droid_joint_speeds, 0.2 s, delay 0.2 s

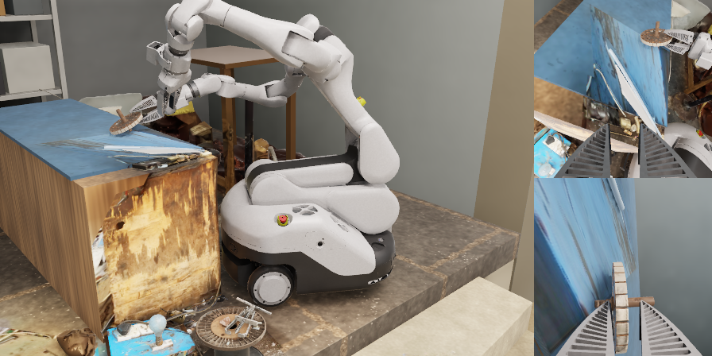R joints -51 -53 -4 -129 -40 -18 38, 653 -231 629, 91 24 -32, 31 9 95, 39. L joints -73 67 100 -91 -66 78 -63, 516 229 758, 18 -55 -81, -66 -68 32, 40. Base. Camera 470 1918 1133, -15 -93 -34, -99 16 0

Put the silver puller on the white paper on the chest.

[-0.16, -0.03, 0.20, -0.13, 0.04, 0.00, 0.03, 0.64, -0.39, -0.03, 0.76, -0.21, 0.00, -0.24, 0.14, 0.65, 0.000, 0.000, 0.00]
